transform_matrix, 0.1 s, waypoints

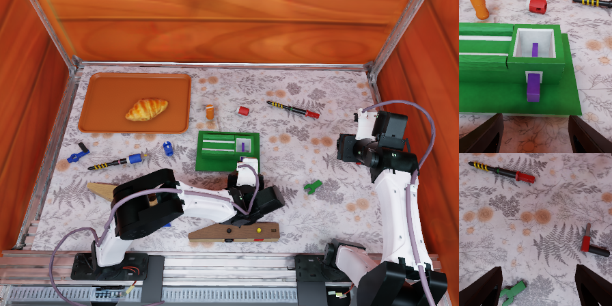R 299 -345 202, 64 0 -76, -1 -100 -1, 60. L 267 -64 64, 86 -4 -51, -3 -100 2, 49. Camera -146 5 957, 48 -2 -88, 0 -100 3
right matrix: 0.765 -0.011 0.644 0.299 -0.015 -1.000 0.001 -0.345 0.644 -0.011 -0.765 0.202; gripper: 0.060
left matrix: 0.506 -0.030 0.862 0.267 0.003 -0.999 -0.037 -0.064 0.863 0.021 -0.505 0.064; gripper: 0.049

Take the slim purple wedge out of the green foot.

right matrix: 0.765 -0.009 0.644 0.299 -0.014 -1.000 0.003 -0.345 0.644 -0.011 -0.765 0.202
left matrix: 0.508 -0.032 0.861 0.266 -0.018 -0.999 -0.026 -0.059 0.861 -0.003 -0.508 0.063; gripper: 0.048
